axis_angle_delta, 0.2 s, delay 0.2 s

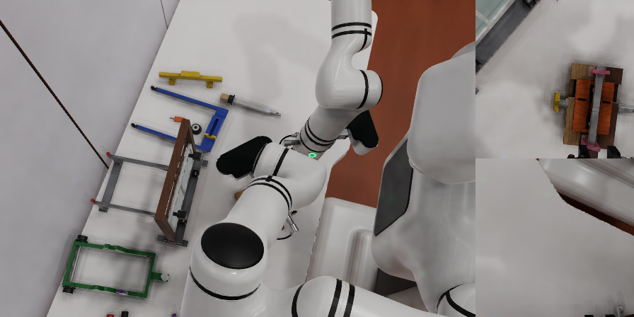R 225 -66 48, 18 15 -97, -45 89 6, 15. L 225 36 61, -1 -2 -100, -70 -71 2, 25. Camera 227 260 949, 11 -36 -93, -96 -29 0

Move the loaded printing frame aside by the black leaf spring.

right position: 1.7 -3.0 1.6; rotation: -0.08 0.34 -0.94 16.6; gripper: 1.4
left position: 1.2 -1.1 0.6; rotation: 0.91 -0.31 -0.28 1.0; gripper: 2.5
